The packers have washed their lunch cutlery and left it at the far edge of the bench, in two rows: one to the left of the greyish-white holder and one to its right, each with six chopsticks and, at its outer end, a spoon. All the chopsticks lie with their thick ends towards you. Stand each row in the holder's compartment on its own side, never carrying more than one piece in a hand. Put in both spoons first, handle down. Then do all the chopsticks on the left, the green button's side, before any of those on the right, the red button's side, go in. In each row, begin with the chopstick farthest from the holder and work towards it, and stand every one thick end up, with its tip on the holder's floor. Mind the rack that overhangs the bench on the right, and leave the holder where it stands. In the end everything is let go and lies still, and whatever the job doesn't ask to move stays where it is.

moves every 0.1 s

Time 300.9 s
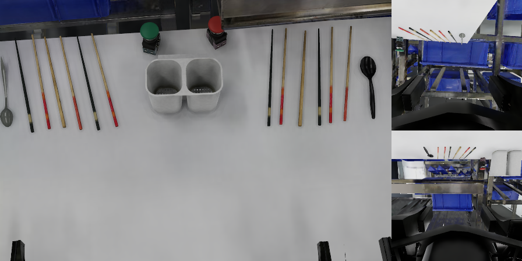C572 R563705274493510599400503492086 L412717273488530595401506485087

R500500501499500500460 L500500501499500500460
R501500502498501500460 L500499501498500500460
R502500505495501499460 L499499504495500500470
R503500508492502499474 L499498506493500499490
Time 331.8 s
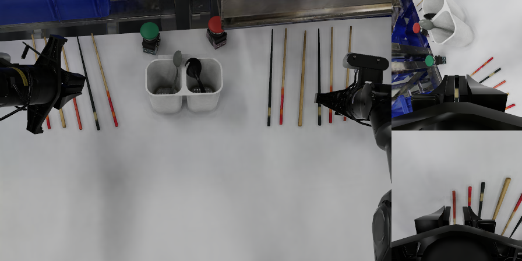C572 R580749345502593536401497513020 L451698341549580535471553420005

R502507485492501501500 L558407499490484454496
R502507486492501501500 L558407500487485451496
R501505490494500501500 L558406501485486449496
R500503494496500500500 L558416501480489449496
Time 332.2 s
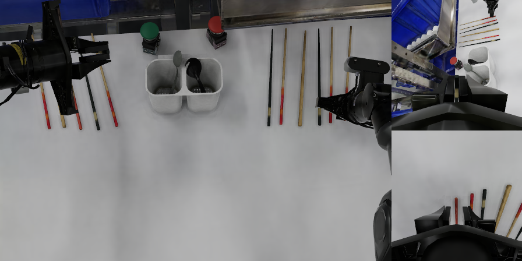C572 R580750342502595530401497514020 L467674343572556540513546412005

R500501497 L558427502477492450496
L552446503478496457496
L545459505480498463496
L532469503486500472496
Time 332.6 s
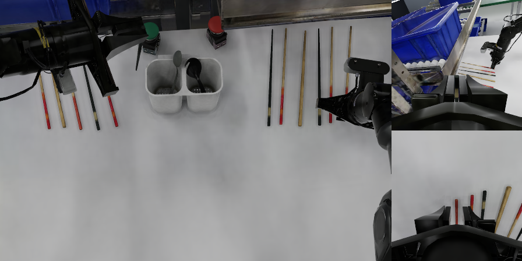C572 R580750341502596529401497514020 L481664346586536536532515407005

L523474502490500478496
L514474498495501484496
L510473496499501487496
L507472494501502489496
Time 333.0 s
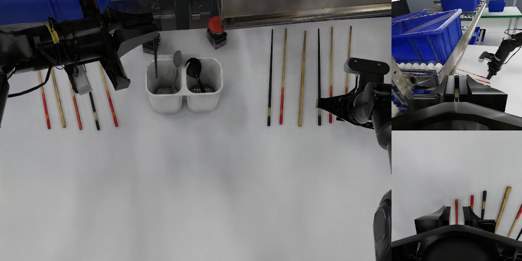C572 R580750341502596529401498514020 L484665347588532535535505406005

L507473494501502490496
L507473493501502491496
L507474493501502491496
L506477493501502492496
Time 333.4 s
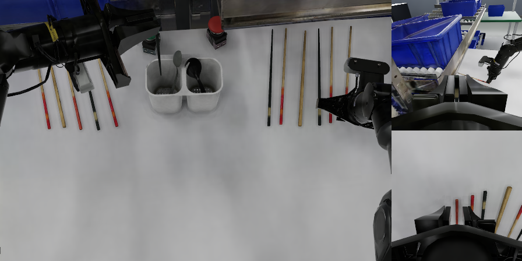C572 R581750341502596529401498514020 L485662347589528535535505406005

L505483494500502493496
L503488496500501496496
L501493497
L500496498
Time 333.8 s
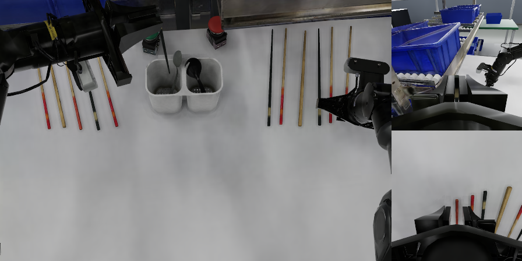C572 R581750341502596529401498514020 L486659346591524534535503406005

L500498498
L500499498
hold
hold
hold
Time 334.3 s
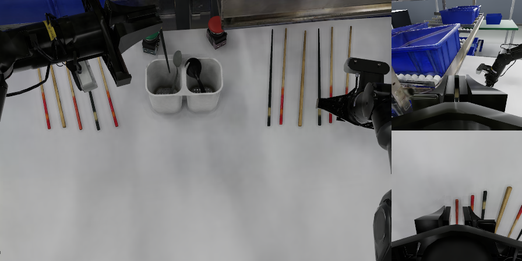C572 R581750341502596529401498514020 L486658346591524534535503406005

hold
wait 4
L501513503499500500496
L501525506497500500496
L502536510496500500496
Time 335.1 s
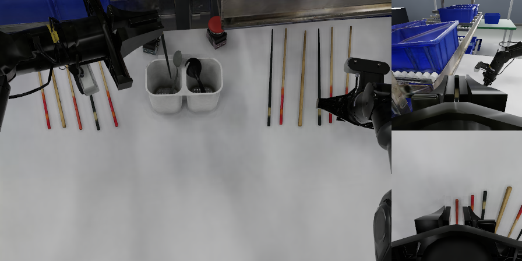C572 R581750341502596529401498514020 L487662346591525533533501406005

L502541513496500500496
L502546516495500501496
L502552517494500501496
L502554517494500501496
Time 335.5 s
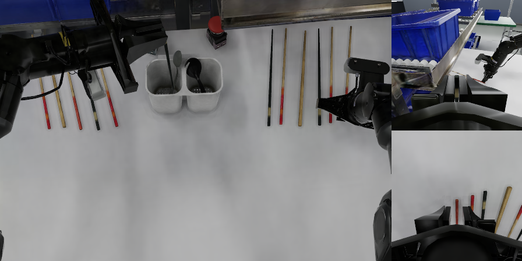C572 R581750341502596529401498514020 L488675349591527531533496406005

L502553515494500501496
L502548513494500500496
L502543511495500500496
L502536508496501500496
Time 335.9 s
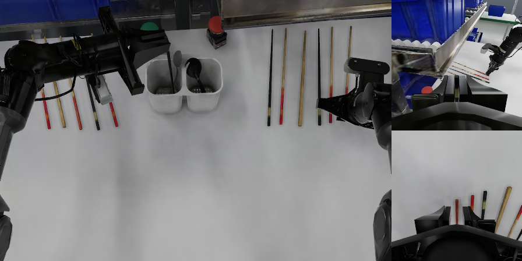C572 R581750341502596529401498514020 L488690353590529531535491407005

L502532506496502500496
L502523503497502500496
L502516501
L501509499499502500518
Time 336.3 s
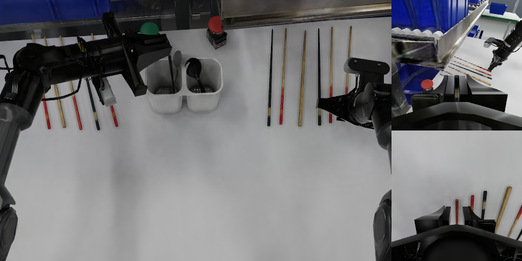C572 R581750341502596529401498514020 L488696355590530531536488407007

L501505497499502500518
L501504496499503500512
L501504496
L501504496
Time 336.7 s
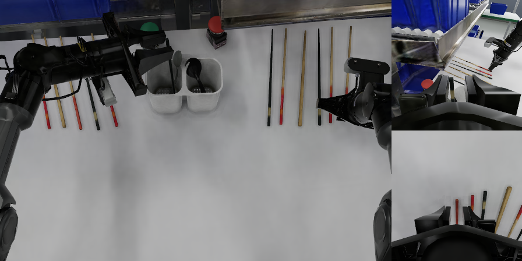C572 R581750341502596529401498514020 L488697356590530531536488407021

L501504496
L501503496
L501501497
L501500498
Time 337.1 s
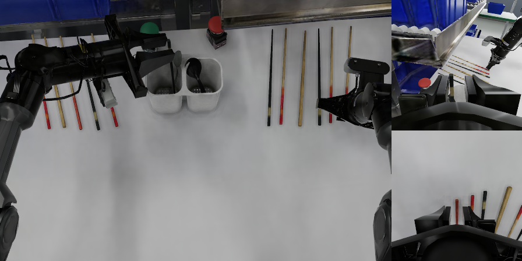C572 R581750341502596529401498514020 L489698355591530529534487407021

hold
hold
hold
hold
hold
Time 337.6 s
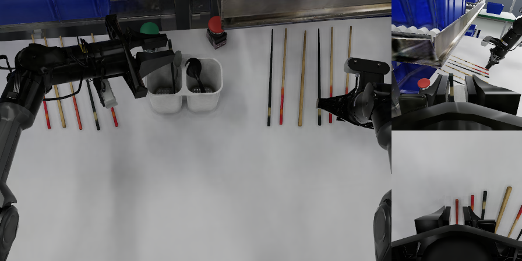C572 R581750341502596529401498514020 L489698354591530528534487407021

L497494499
L495489498
L491480496
L488471495501499500500
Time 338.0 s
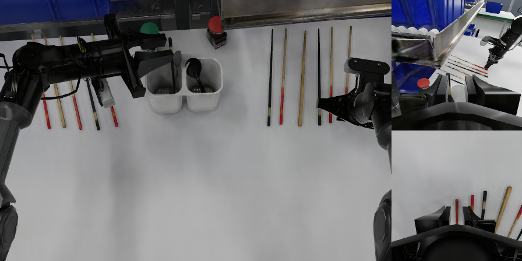C572 R581750341502596529401498514020 L488696354591531528533487406021

L477473491505500504500
L468480488508501508500
L453498481514504518500
L442516476518506525500
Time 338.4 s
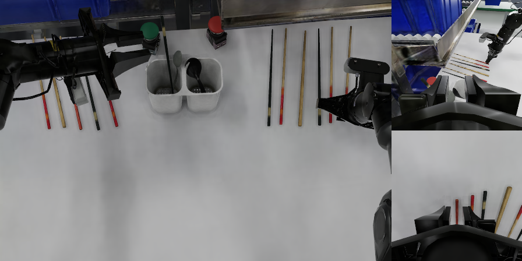C572 R581750341502596529401498514020 L476690350588537529530501405021

L437535473522511534500
L437548474523515539500
L443557479522519543500
L450562483521522545500
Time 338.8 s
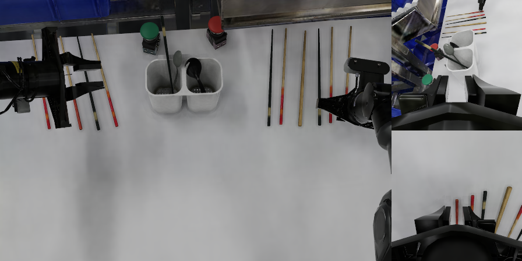C572 R581750341502596529401498514020 L456702342573564526505533406021

L455564489519526545500
L457564495518527545500
L457563499516530545500
L458565500514531545500
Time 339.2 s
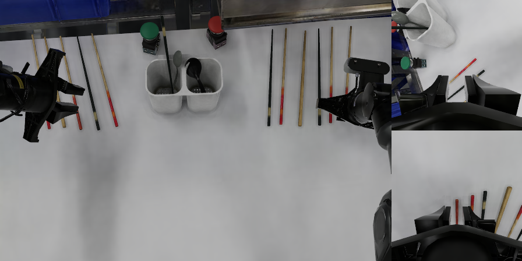C572 R581750341502596529401498514020 L444717339546586521458542419021

L456566501512534545500
L453566502511535545500
L454561505510534542500
L456555507510533539500
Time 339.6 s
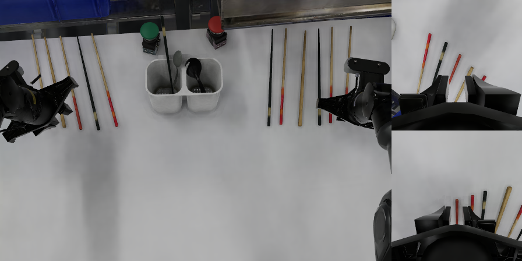C572 R581750341502596529401498514020 L432734338515597519419523446021

L462545509509529533500
L468537510508526529500
L475526509506520522500
L481519508505516517500
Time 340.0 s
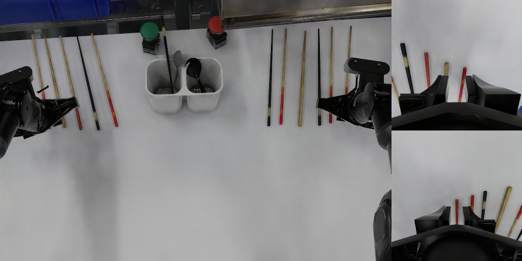C572 R581750341502596529401498514020 L425744339498598522406506466021

L487513507504512512500
L490510506504509510500
L492508505503507508500
L493507505503506507500
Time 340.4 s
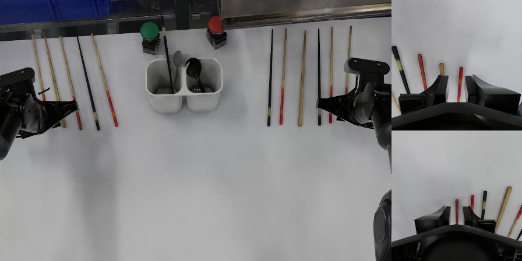C572 R581750341502596529401498514020 L424745339496597523405503470021

L493507505503506507500
L493507505503506507500
L494506505502505506500
L495504503502503504500
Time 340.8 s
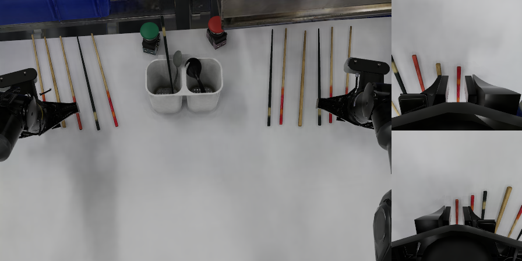C572 R581750341502596529401498514020 L423746340493597525404499473021

L497501502501502503500
L498500501
hold
hold
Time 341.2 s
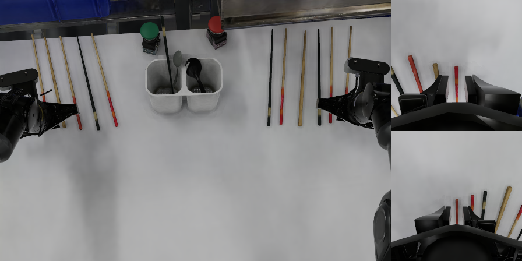C572 R581750341502596529401498514020 L422747340491596526403498475021

hold
L500503499
L500508498
L500512498
L500515498
L500515499
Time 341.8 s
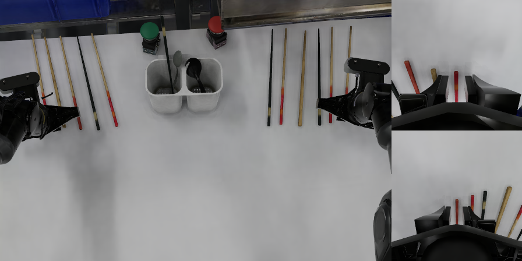C572 R581750341502596529401498514020 L422750339491596526403498475021

L500514500
L500510500
L500507500
L500506499
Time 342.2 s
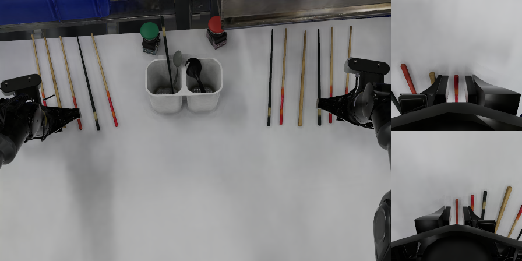C572 R581750341502596529401498514020 L422752340491596527403498475021

L500505498
L500505498499500499479
L500505497499500499479
L500506497499500500492
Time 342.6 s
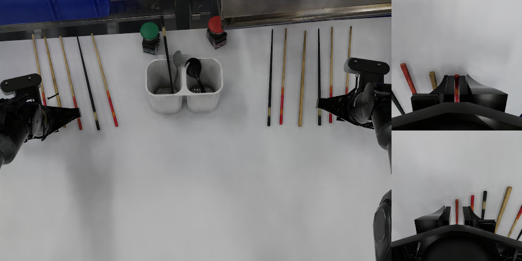C572 R581750341502596529401498514020 L422752340491596527403498475005

L500505497
L500505497
L500505497
L500499497
L500493496
L502483496499498498496
L504474495500497498496
L516463494504491491496
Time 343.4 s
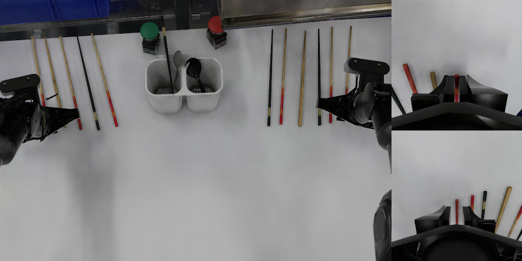C572 R581750341502596529401498514020 L423749339491596526404498474005

L528454495509485484496
L541442495509475473496
L549434495507469466496
L552426498501467461496
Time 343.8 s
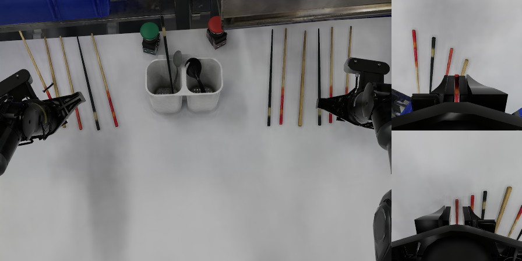C572 R581750341502596529401498514020 L434733337508594534417525450005

L552422501496469459496
L551417503493474458496
L551414502492478458496
L549412500491480458496
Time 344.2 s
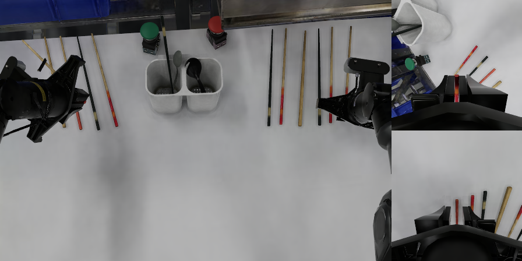C572 R581750341502596529401498514020 L449710338535588533451547427005

L547411498491481457496
L546408498490481455496
L546406498489481454496
L547405500486482451496
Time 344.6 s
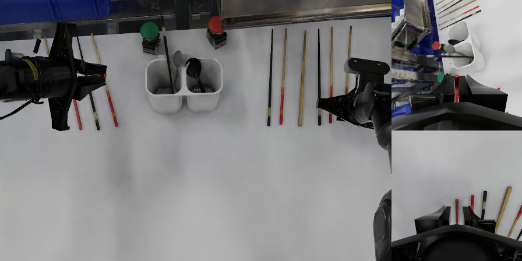C572 R581750341502596529401498514020 L462686340561571536491551414005

L547404502483483448496
L547414505481487449496
L548427508479491450496
L545449509480496457496
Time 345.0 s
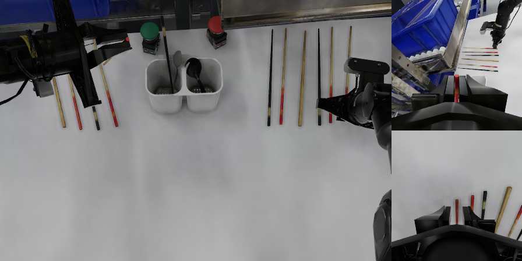C572 R581750341502596529401498514020 L476666343581545537527528408005

L540461510482498463496
L529470508487500471496
L521473505491500477496
L513474500496500483496
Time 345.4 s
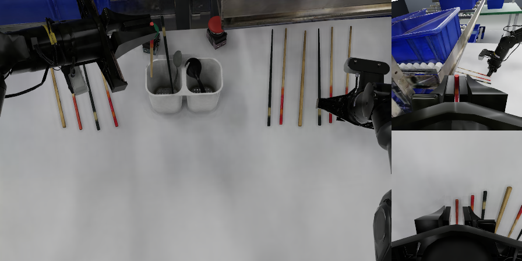C572 R581750341502596529401498514020 L484665347588533534534507406005

L508473497499501487496
L506473495500501489496
L505474495500501490496
L505474495500501490496
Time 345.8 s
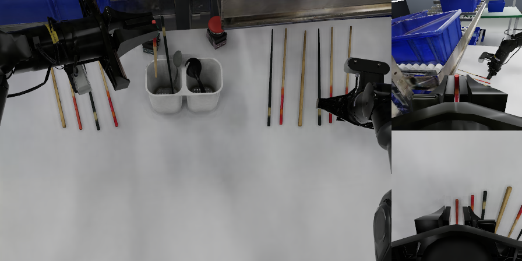C572 R581750341502596529401498514020 L484664347588531535535506406005

L505474494501502490496
L505477495501502491496
L504482496500501493496
L502488497500501496496
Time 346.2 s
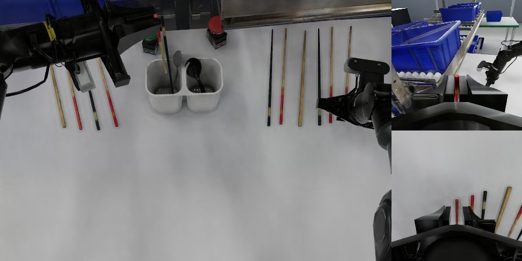C572 R581750341502596529401498514020 L486659346590525534534504406005

L501494498
L501497498
L500500499
hold
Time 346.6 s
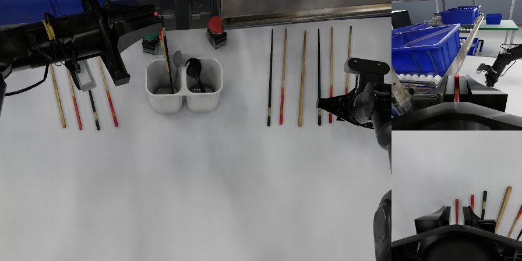C572 R581750341502596529401498514020 L486658346591524534534504406005

hold
L501512502498500500496
L501524505497500500496
L501536508496500501496
L501543512495500501496
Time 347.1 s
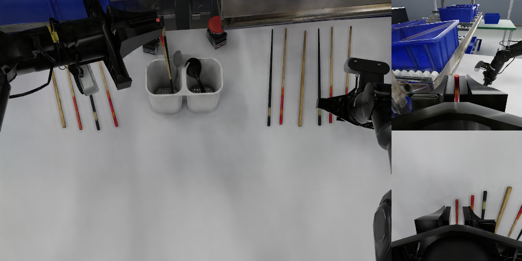C572 R581750341502596529401498514020 L486664346591525532533500406005

L501548514495500501495
L501552515494500501496
L501552514494500501496
L501551513494500501496
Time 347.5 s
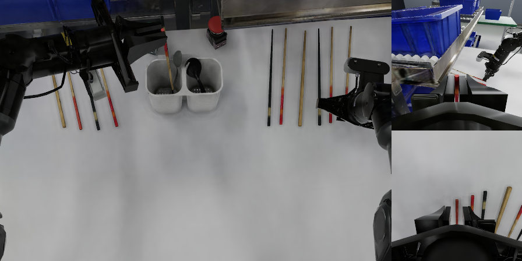C572 R581750341502596529401498514020 L487679351591527531534494406005

L501546510495500501496
L501542508495501501496
L501535506496501501496
L501530503496502501496
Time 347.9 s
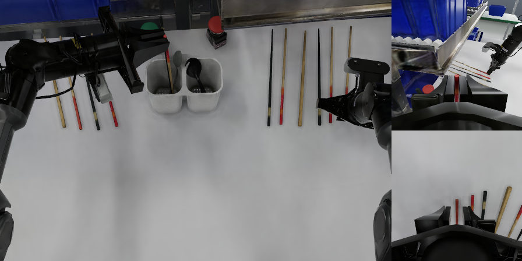C572 R581750341502596529401498514020 L487691355590529531536490407005

L500522500497502500495
L500516498
L500509497499502500517
L500505496499502501517
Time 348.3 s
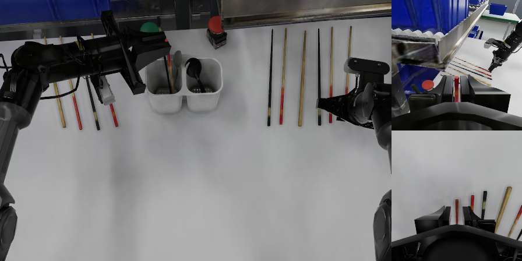C572 R581750341502596529401498514020 L488696356590530531536488407014

L500504495499502501513
L500503494
L500503494
L500503494
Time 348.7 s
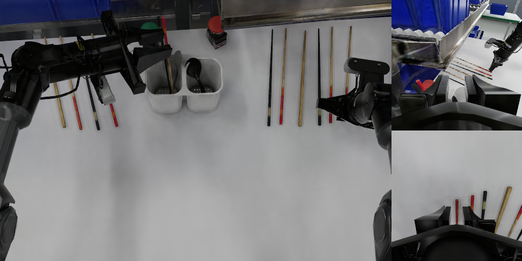C572 R581750341502596529401498514020 L487696356590530531536488408021

L500502494
L500502495
L500501496
L500500497
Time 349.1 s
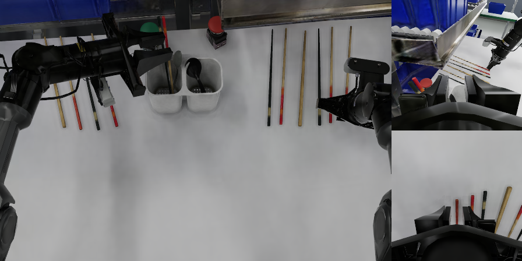C572 R581750341502596529401498514020 L488697355591531529535487407021

L500499498
hold
L500498500
L500498500
L500498500
L500498500
L500498500
L500498500
hold
L498493499
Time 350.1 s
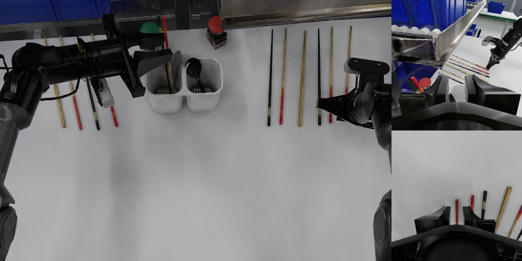C572 R581750341502596529401498514020 L488697354591531529534487407021

L495488498
L491481497
L487476496501500500500
L475482493504500504500
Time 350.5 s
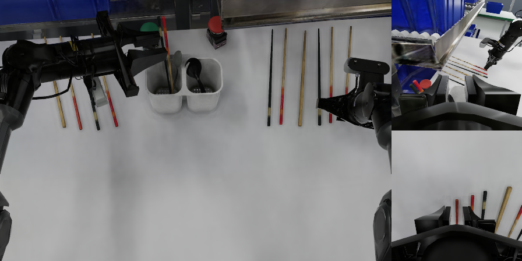C572 R581750341502596529401498514020 L485692353591531528533489406021

L465491490508501508500
L450509483513504517500
L441526478516506525500
L439543476519511533500
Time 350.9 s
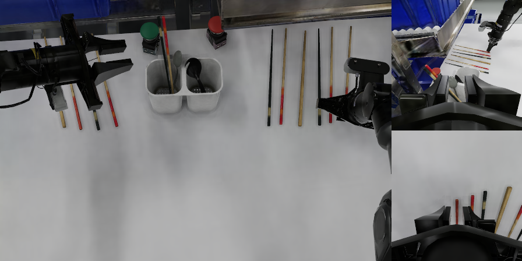C572 R581750341502596529401498514020 L468692347585543529528509405021

L441554475520515539500
L450562482520520542500
L458566487519523544500
L465566494517526544500
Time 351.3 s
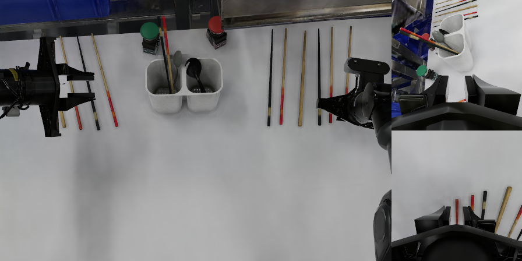C572 R581750341502596529401498514020 L452707339566571524495536407021

L469565500517527544500
L471564503515530544500
L469566505514532544500
L466568505512534544500
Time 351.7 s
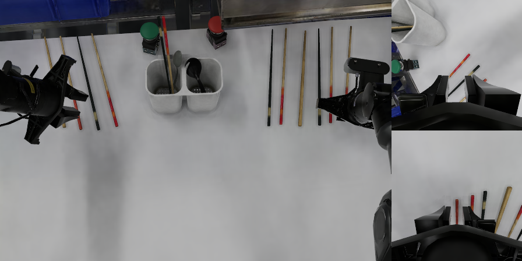C572 R581750341502596529401498514020 L444722338538590519448538424021

L463567506511535545500
L464561509510534542500
L466556511510533539500
L471546513509529533500
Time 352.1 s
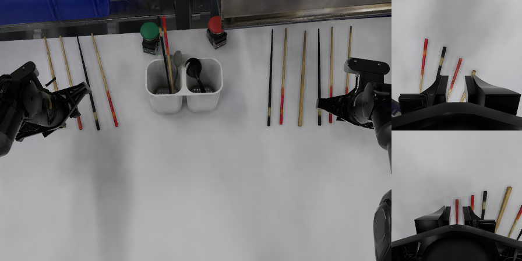C572 R581750341502596529401498514020 L436737338509598519415517451021

L475539513508525529500
L481529513506519522500
L485522511505515517500
L489516510504511512500
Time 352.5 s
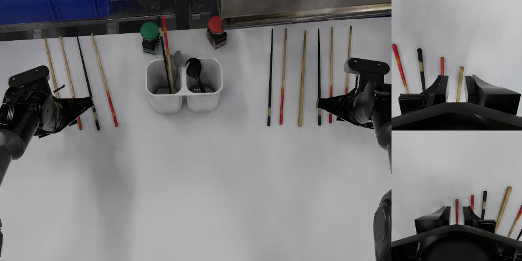C572 R581750341502596529401498514020 L432743339496597522406504465021

L492513509503509509500
L493511509503507507500
L494511508503507507500
L494511508503506507500
